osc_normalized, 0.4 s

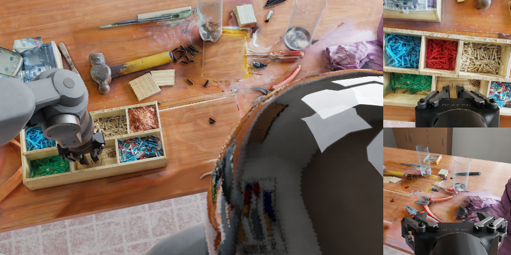R 309 -339 154, 79 23 -57, 29 -96 1, 102. L 357 225 25, 0 1 -100, 8 -100 0, 15. Camera -18 79 1009, 38 -8 -92, -20 -98 0

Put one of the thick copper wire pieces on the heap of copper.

[0.000, 0.000, 0.000, 0.000, 0.000, 0.000, -1.00, -0.001, -0.001, -0.004, -0.001, 0.005, -0.003, 1.00]
